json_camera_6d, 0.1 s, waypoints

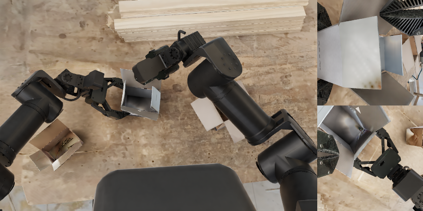R -65 -91 850, -54 20 81, -48 -87 -10, 2. L -92 -7 946, 80 26 54, -12 95 -28, 78. Camera 939, 6 -28 -96
{"right": {"position": [-0.065, -0.091, 0.850], "rotation": [-0.691, 0.444, -0.571, -0.478, -0.872, -0.100], "gripper": 0.002}, "left": {"position": [-0.092, -0.007, 0.946], "rotation": [0.587, -0.158, -0.794, -0.121, 0.953, -0.279], "gripper": 0.078}}

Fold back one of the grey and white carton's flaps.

{"right": {"position": [-0.063, -0.101, 0.882], "rotation": [-0.709, 0.424, -0.563, -0.456, -0.885, -0.093], "gripper": 0.001}, "left": {"position": [-0.092, -0.007, 0.946], "rotation": [0.580, -0.169, -0.797, -0.114, 0.952, -0.284], "gripper": 0.072}}
